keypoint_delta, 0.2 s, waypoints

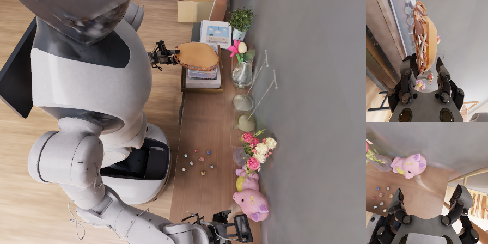R 177 743 -41, 77 62 11, 15 -2 -99, 121. L -27 810 824, 99 -8 10, -8 -100 -1, 43. Camera 972, 0 90 44, 100 0 0

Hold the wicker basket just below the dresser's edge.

L500500501504543501497456500
